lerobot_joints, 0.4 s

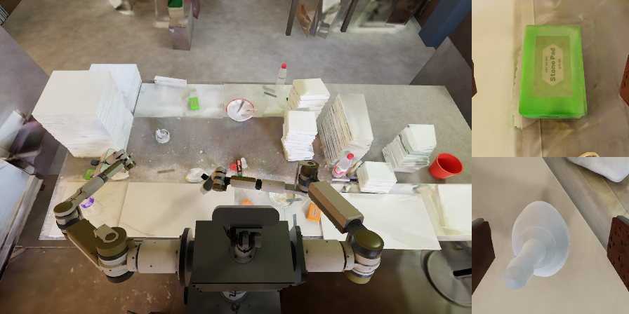R joints -29 105 -62 -128 -66 -153, 455 157 66, 20 29 -94, 82 -57 0, 68. L joints 28 38 -68 -37 79 -117, 538 776 82, 6 70 -71, 100 -10 -1, 84. Camera -149 40 1368, 52 -3 -85, -1 -100 3
{"right_j1.pos": -29.4, "right_j2.pos": 105.5, "right_j3.pos": -62.3, "right_j4.pos": -128.0, "right_j5.pos": -65.6, "right_j6.pos": -153.3, "right_grip.pos": 81, "left_j1.pos": 28.5, "left_j2.pos": 37.9, "left_j3.pos": -67.7, "left_j4.pos": -37.3, "left_j5.pos": 79.0, "left_j6.pos": -117.4, "left_grip.pos": 100}

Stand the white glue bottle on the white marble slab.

{"right_j1.pos": -30.1, "right_j2.pos": 106.3, "right_j3.pos": -60.5, "right_j4.pos": -128.3, "right_j5.pos": -64.9, "right_j6.pos": -154.1, "right_grip.pos": 72, "left_j1.pos": 28.5, "left_j2.pos": 37.7, "left_j3.pos": -68.3, "left_j4.pos": -37.3, "left_j5.pos": 78.8, "left_j6.pos": -117.4, "left_grip.pos": 100}
